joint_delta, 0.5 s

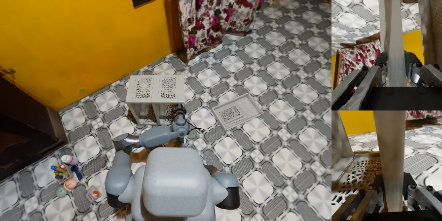R joints -53 82 -19 54 22 22 38, 564 -81 100, 97 -5 -25, -4 -100 5, 22. L joints 20 -76 41 -101 102 -17 82, 564 -61 376, 84 -3 -54, 2 100 -3, 23. Camera 7 14 1444, 43 2 -90, 2 -100 -2

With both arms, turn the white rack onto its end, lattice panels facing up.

R527508467460548529493478 L515488501521531494482477
